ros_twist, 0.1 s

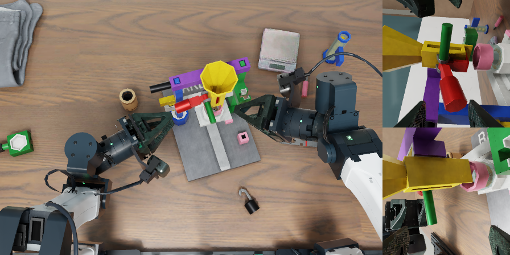R 293 -75 216, 34 82 -46, 2 -50 -87, 65. L 288 86 199, 51 -86 0, -7 -4 -100, 34. Camera 22 38 925, 33 0 -95, 0 -100 0

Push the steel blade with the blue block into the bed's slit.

right_twist: {linear: {x: 0.001, y: -0.112, z: -0.058}, angular: {x: -0.11, y: 0.49, z: -0.50}}
right_gripper: {position: 0.068}
left_twist: {linear: {x: -0.048, y: -0.045, z: -0.003}, angular: {x: -0.33, y: 0.54, z: 0.20}}
left_gripper: {position: 0.075}
